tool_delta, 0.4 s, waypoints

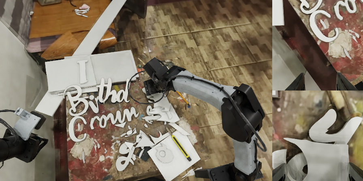R 92 760 378, -10 94 34, 97 1 26, 72. L -319 587 100, 14 93 35, 93 -1 -36, 39. Camera 803, 0 90 43, 100 0 0

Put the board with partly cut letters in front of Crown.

R495511516498498499499 L500500500500500500501
